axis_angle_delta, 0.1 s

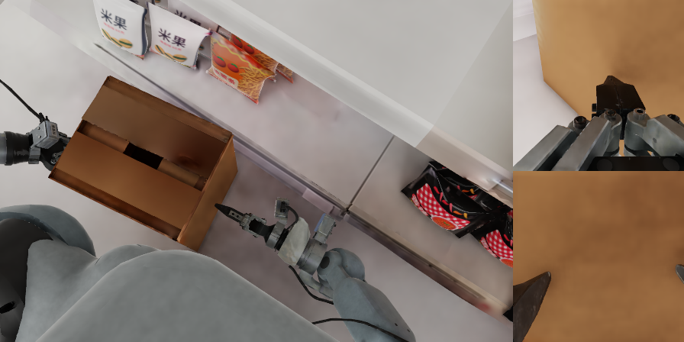R 202 178 26, -9 100 1, 10 2 -99, 101. L 165 466 25, 57 -63 -53, -64 -75 19, 0. Camera 112 21 1080, 18 12 -98, 54 -84 0

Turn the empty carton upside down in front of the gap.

right position: -0.2 1.3 0.1
left position: 0.2 -1.7 0.0
